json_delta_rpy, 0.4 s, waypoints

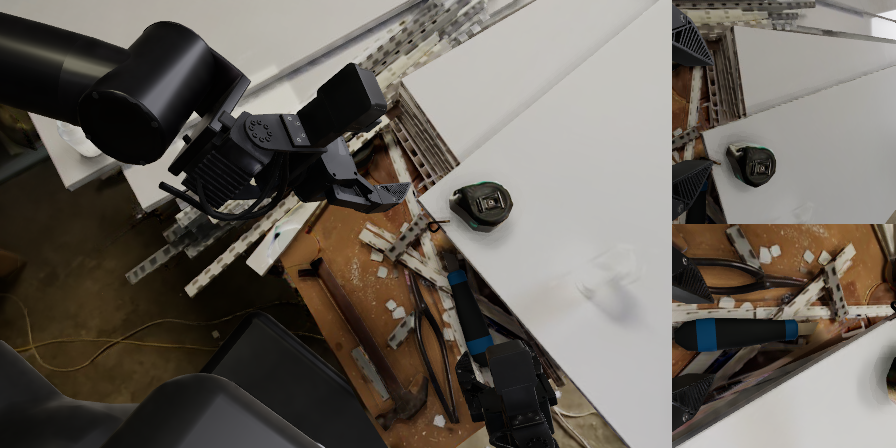R 314 -157 102, 43 30 -85, 78 -60 18, 63. L 397 122 294, 62 -34 -71, -48 -88 0, 84. Camera 169 23 943, 18 15 -97, 63 -78 0

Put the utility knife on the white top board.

{"right": {"position": {"x": 26.7, "y": 25.0, "z": -69.0}, "rotation": {"roll": -0.2, "pitch": 0.2, "yaw": 1.7}, "grip": 0.60}, "left": {"position": {"x": 0.0, "y": 0.1, "z": 0.0}, "grip": 0.81}}
